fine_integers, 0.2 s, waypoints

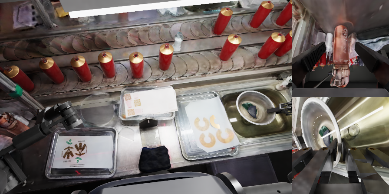R 372 -699 224, 21 53 -82, -31 -76 -57, 11. L 415 546 265, 4 74 -67, -99 10 5, 72. Camera 70 15 1171, 44 -5 -90, -11 -99 0
37236,-69945,22410,-24914,4915,-1502,1077,41497,54595,26541,-16199,18315,7693,7213

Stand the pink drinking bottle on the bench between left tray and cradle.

37328,-70474,14442,-24836,4919,-1478,0,41767,60750,25245,-16191,18276,7755,7131
